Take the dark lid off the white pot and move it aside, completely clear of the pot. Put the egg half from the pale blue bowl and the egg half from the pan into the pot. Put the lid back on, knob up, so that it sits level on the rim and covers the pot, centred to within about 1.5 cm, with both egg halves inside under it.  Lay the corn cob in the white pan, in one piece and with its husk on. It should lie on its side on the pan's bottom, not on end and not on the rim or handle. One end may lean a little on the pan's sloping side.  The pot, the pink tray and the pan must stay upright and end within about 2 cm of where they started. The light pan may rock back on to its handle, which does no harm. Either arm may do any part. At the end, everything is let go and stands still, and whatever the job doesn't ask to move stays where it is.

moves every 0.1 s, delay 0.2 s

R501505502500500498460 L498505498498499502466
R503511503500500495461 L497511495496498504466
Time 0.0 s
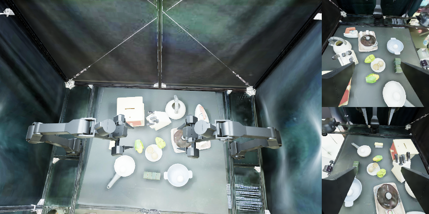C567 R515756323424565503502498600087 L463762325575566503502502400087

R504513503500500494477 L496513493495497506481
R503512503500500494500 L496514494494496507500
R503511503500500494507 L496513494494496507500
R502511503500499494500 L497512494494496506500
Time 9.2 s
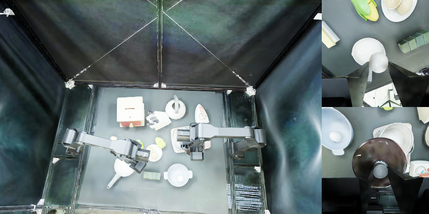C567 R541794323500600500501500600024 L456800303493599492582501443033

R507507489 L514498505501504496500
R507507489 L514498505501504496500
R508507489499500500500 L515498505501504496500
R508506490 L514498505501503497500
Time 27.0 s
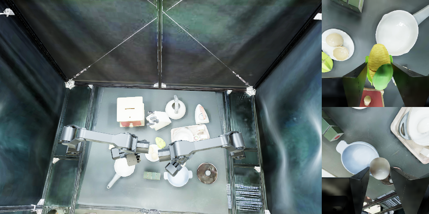C567 R525804302512599488567501574036 L456808315499600501403499474039

R500503514501495502500 L492504488
R500503515502495503500 L491504487
R501503514502495503500 L491504488
R501503514502494503500 L491503488
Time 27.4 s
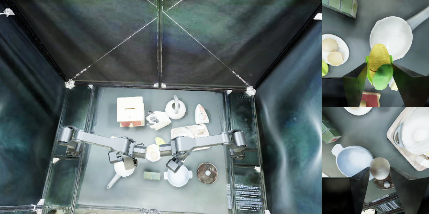C567 R525805307509599490562502578036 L453810311499600501403499474039

R500503513501495503500 L492503489
R500503514501495503500 L492504489
R500502514502495503500 L492505489
R501502514502495502500 L492507490
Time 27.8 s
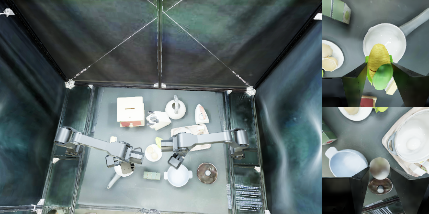C567 R525806313506600492557503582036 L450811306499600501403499474039

R501502514502495502500 L493508491
R501503514502495503500 L495510492
R500503514502494503500 L496512494
R500503514502494503500 L498514497
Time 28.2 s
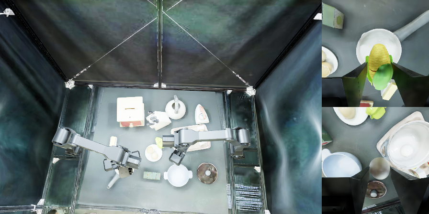C567 R525807319503600494551503586036 L447814302499600502403499474039

R501503515502495502500 L499515499
R501503515502495502500 L500515500
R500503514502495503500 L499515499
R500502514502494503500 L499515499
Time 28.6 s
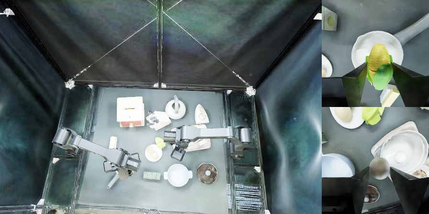C567 R526808324500600497544503590036 L446819301499600501403500474039

R500502513502495502500 L499514500
R501502513502495502500 L500512500
R501503513502495502500 L500511500
R501504513502495502500 L499507500
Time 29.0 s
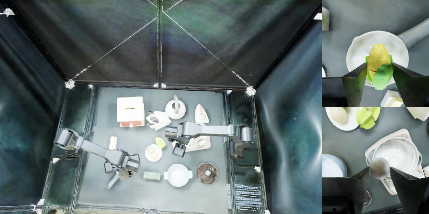C567 R526809330496600499537502593036 L446825301499600501403500474039

R500503514502495503500 L499502500
R500505513502495503500 L499500500499500500517
R499507512502495502500 L500500500499500500517
R500510510502496501500 L500500500500500500509
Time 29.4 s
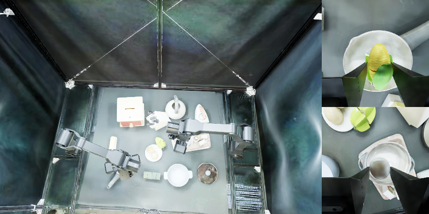C567 R526811335493600501531501595036 L446827301499600501403500474043

R499511508502496501500
R500514505501497501500 L500494500
R499515502 L500488501
R499515501 L500485500
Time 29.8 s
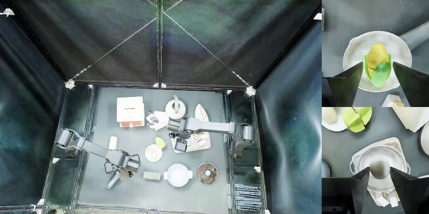C567 R526815339491600503525500597036 L446827301499600501403500474056

R499513501 L500486500
R499513501 L500486500
R499514500 L499486500
R499515500 L500485500
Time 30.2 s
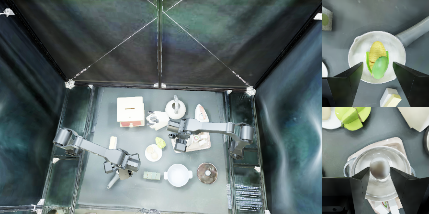C567 R525820340490599503525500597036 L446821301499600501403499474056

R499514500 L500486500
R499512500 L500486500
R500510500 L500486500
R500506500 L500485500
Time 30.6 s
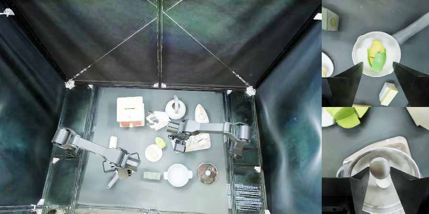C567 R525826340490599503525500597036 L446816301499600501403499474056

R500503500 L500486500
R500500500501500500514 L500491500
R501500500501500500512 L500497500
R500500500500500500506
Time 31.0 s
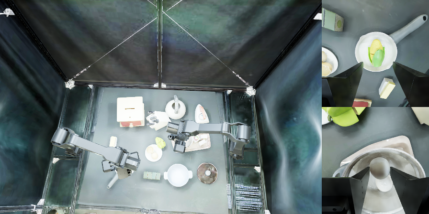C567 R525828340490599503525500597038 L446810301499600501403499474056

hold
hold
hold
hold
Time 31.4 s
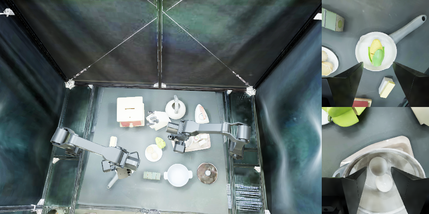C567 R525828340490599503525499597046 L446810301499600501403499474056

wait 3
R501494500
R502488499
R501485499
R501485499
R501485500
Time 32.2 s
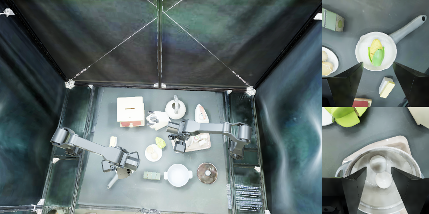C567 R525825340490599503524499597046 L446810301499600501403499474056

R501486500
R502487498
R504487496
R506489493
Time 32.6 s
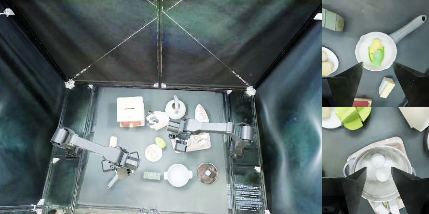C567 R526819339490599503524499597046 L446810301499600501403499474056

R508492491
R509496489500500499500
R509498488
R509498488500500499500
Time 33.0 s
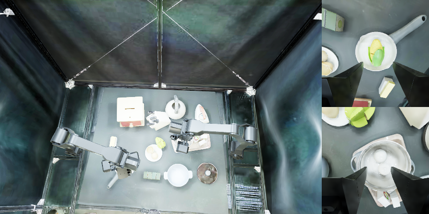C567 R528816336490599503524500597046 L446810301499600501403499474056

R509498490
R509498489499500499500
R509500488
R510500488
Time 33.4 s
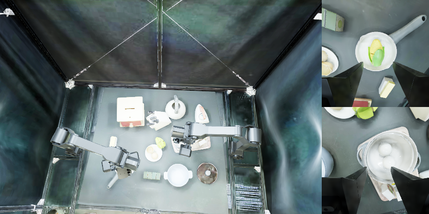C567 R531814332491600503524499597046 L446810301499600501403499474056

R509500488500500499500
R509499488
R510499488500500499500
R510499489
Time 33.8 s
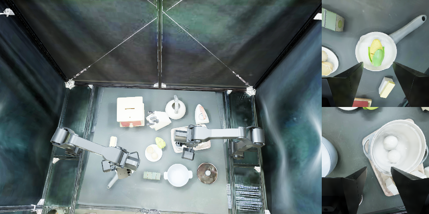C567 R535814327492600502524500597046 L446810301499600501403499474056

R508499490500500499500
R508500489
R509501489499500499500
R510502489
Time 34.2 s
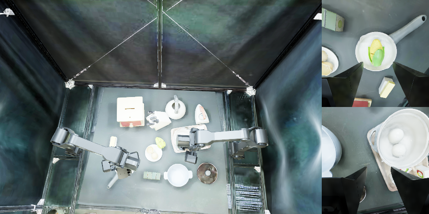C567 R538814323493600503524499597046 L446810301499600501403499474056

R509501488499500499500
R509501488
R510501488500500498500
R510501488
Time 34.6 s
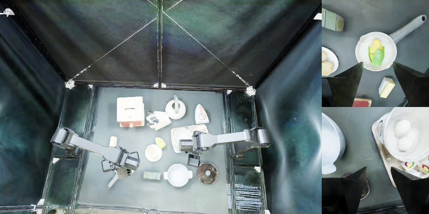C567 R542814318494600502524499597046 L446810301499600501403499474056

R508501489
R508502490
R509502489
R509502488499500499500
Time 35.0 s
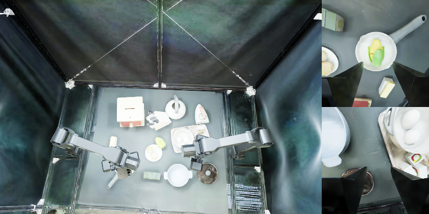C567 R545814314496600502524499597046 L446810301499600501403499474056

R509503488
R509503489
R510503488
R509502489500500499500
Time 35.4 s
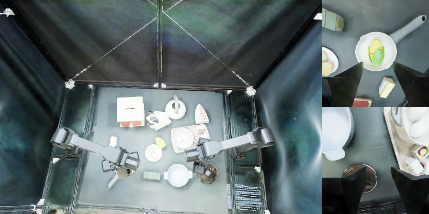C567 R549815309496600502524499597046 L446810301499600501403499474056

R508502490
R508502489
R509503488499500499500
R509504488
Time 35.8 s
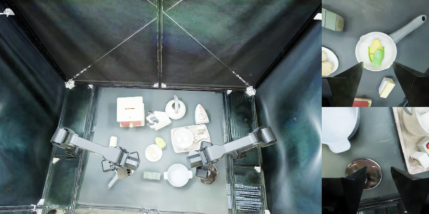C567 R552816305497600502524499597046 L446810301499600501403499474056

R508503490
R508503491500500499500
R507502491
R506502492
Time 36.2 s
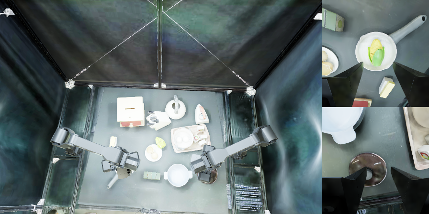C567 R556817300498600501524499597046 L446810301499600501403499474056

R506502493
R505502494
R504502494
R504502495500500499500
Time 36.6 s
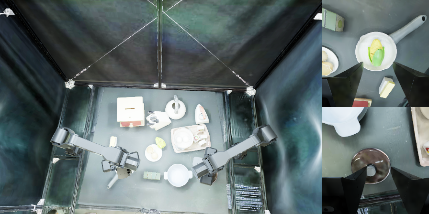C567 R558818298499600501524499597046 L446810301499600501403499474056

R504502496
R503501496
R503501496
R503502497
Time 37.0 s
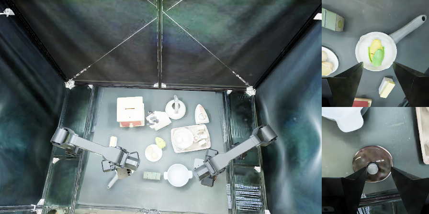C567 R559818296499600502524499597046 L446810301499600501403499474056

R503502497
R503501497
R503501497
R503501497
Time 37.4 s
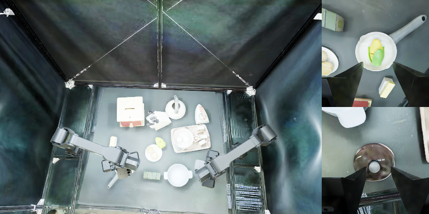C567 R560819294499600502524499597046 L446810301499600501403499474056

R503501496
R502501496
R503501497499500499500
R503502497
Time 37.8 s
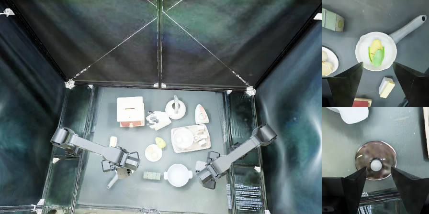C567 R561819293499600502524499597046 L446810301499600501403499474056

R503502497
R501501498
hold
hold
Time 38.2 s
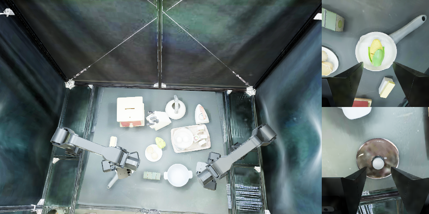C567 R563820292500600501524499597046 L446810301499600501403499474056

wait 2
R500505500
R501510500
R501513501
R500513500
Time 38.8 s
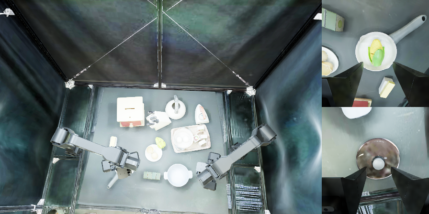C567 R562821292500600501524499597046 L446810301499600501403499474056

R500512500
R500512500
R500510500
R500509500
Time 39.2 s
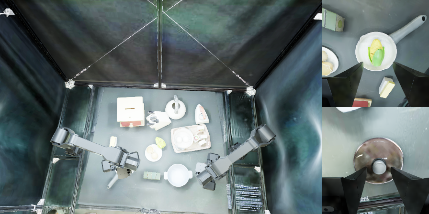C567 R563826292500600501524499597046 L446810301499600501403499474056

R500505500
hold
R500500500500500500471
R500500500500500500471
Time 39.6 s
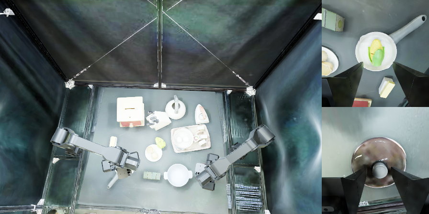C567 R563829292500600501524499597046 L446810301499600501403499474056

R500500500500500500485
R500500500500500500494
R501500500500500500494
R500500500500500500494
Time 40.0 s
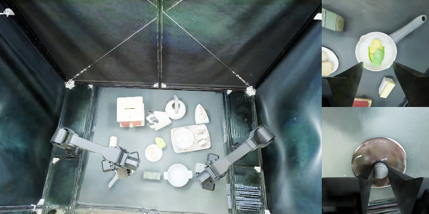C567 R562828291500600501524499597024 L446810301499600501403499474056

R500484501500500500504
R501467501
R499460503
R496463506
R486466520
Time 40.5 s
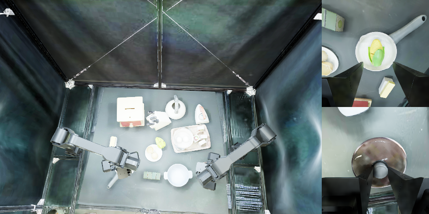C567 R563821292500600501524499597024 L446810301499600501403499474056

R479468532
R485481522
R495494507
hold
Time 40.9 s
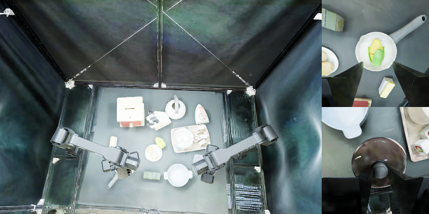C567 R557808300500600500524500597024 L446810301499600501403499474056

hold
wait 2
R497500504
R493500509501500500500
R491500512
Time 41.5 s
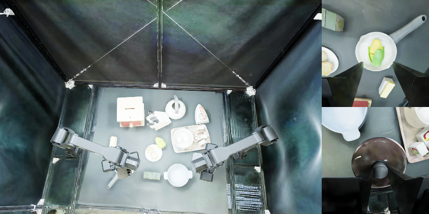C567 R556807301500600501524499597024 L446810301499600501403499474056

R491500512
R491500512
R491501513
R491501513
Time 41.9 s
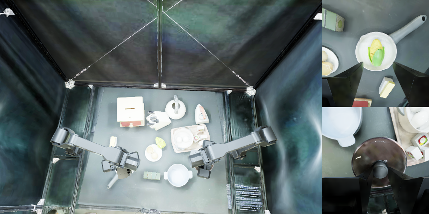C567 R553807305501600501524499597024 L446810301499600501403499474056

R492500511
R492500510
R492500511
R491500513
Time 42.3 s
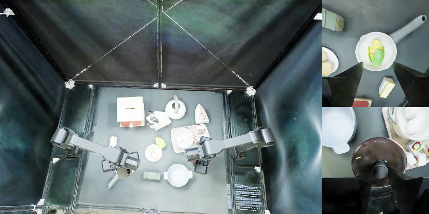C567 R550808310501600501524499597024 L446810301499600501403499474056

R491500513
R492500512
R491500512
R491501512
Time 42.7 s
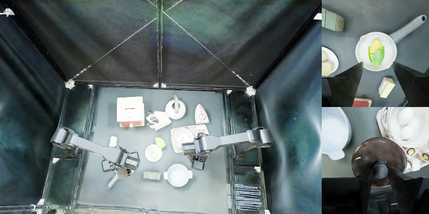C567 R547808315501600501524499597024 L446810301499600501403499474056

R492501511
R492500511501500501500
R492500512
R491500512
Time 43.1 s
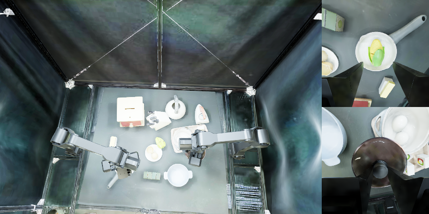C567 R544808319501600501524499597024 L446810301499600501403499474056

R491500513
R491500513
R491500512
R491500512
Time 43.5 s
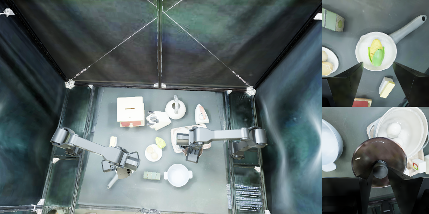C567 R540809324500600501524499597024 L446810301499600501403499474056

R492500511
R492500511
R492500512
R491500512
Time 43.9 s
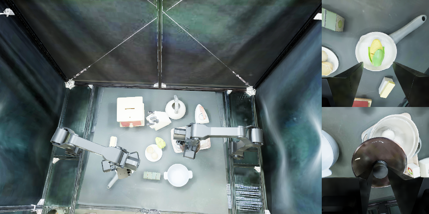C567 R537809328500600501524499597024 L446810301499600501403499474056

R491500512
R492501512
R492500511
R493502511
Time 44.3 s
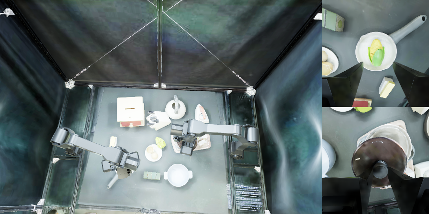C567 R534809333500600501524499597024 L446810301499600501403499474056

R492504511
R494507509
R496508506
R498508503
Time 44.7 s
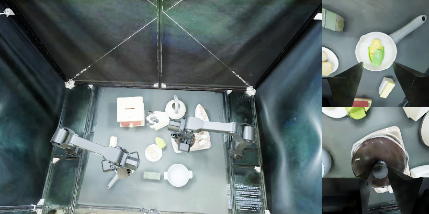C567 R531811337501600501524499597024 L446810301499600501403499474056

R499507501
R500504501
hold
hold
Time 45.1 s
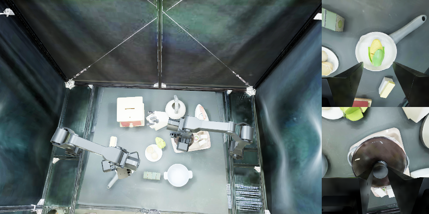C567 R530813338500600501524499597024 L446810301499600501403499474056

hold
R500500500500500500519
R500500500500500500519
R500500500500500500512
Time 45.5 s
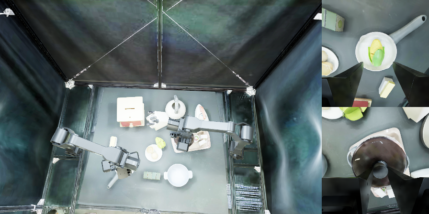C567 R530814339500600501524499597027 L446810301499600501403499474056

hold
hold
hold
hold
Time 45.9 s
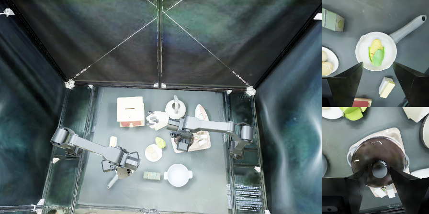C567 R530814339500600501524499597042 L446810301499600501403499474056

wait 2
R500483500
R501466499
R500456499
R501457500
R500474501
R500492500
